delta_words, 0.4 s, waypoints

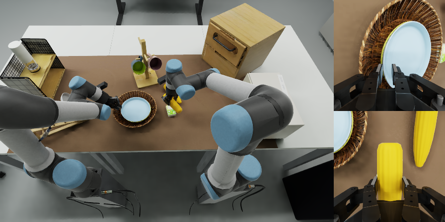R 43 898 618, 0 100 -1, 80 0 60, 39. L -288 946 603, 53 84 4, 84 -54 9, 18. Camera 1022, 1 85 52, 100 -1 0

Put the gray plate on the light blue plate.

R right 0 close 39 L left 10 up 35 near 1 open 8
